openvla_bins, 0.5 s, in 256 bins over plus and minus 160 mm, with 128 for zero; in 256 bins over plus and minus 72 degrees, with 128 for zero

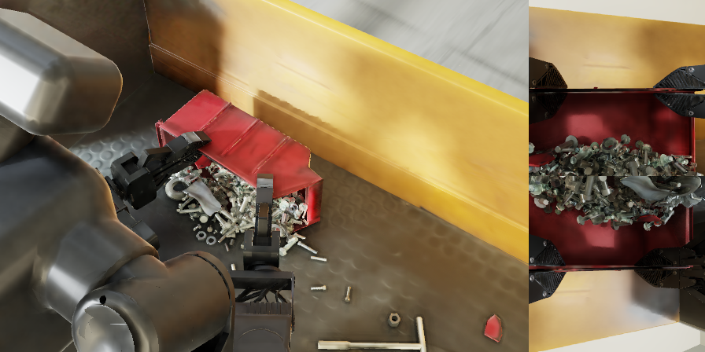R 2 10 1079, 5 -81 59, 0 -59 -81, 4. L -110 -60 1129, 78 -51 36, 0 58 81, 4. Camera 1012, 0 -58 -81

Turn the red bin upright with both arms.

135 119 130 124 125 130 0 135 119 129 124 125 130 0
